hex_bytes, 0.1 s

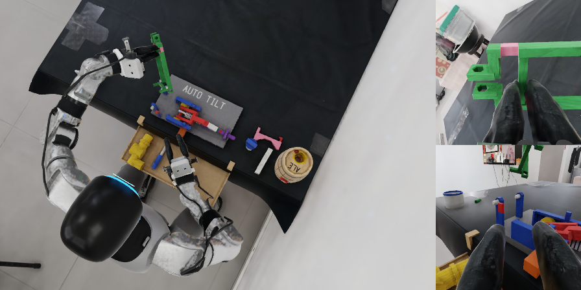R -125 1149 232, -30 -5 95, 95 0 30, 25. L -161 1022 446, 86 28 43, 16 66 -74, 7. Camera 1220, 0 98 19, 100 0 0

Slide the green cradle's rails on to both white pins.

800800800800800800AD185380E8027BC84C8D3FFF
